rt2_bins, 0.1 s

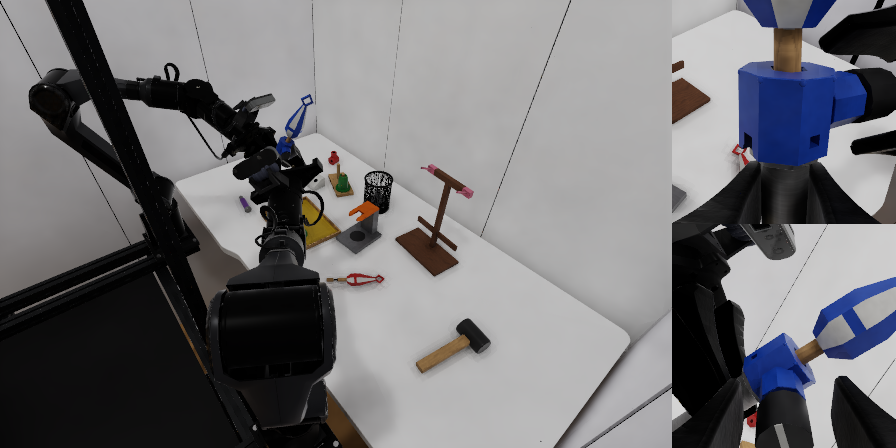R 204 17 337, 53 84 11, 70 -51 51, 39. L 214 65 304, 35 -84 -41, -87 -46 20, 18. Camera -83 -512 696, 46 59 -67, 79 -61 0

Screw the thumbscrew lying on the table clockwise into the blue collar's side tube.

0 128 128 128 128 128 129 153 128 128 128 128 128 128 255
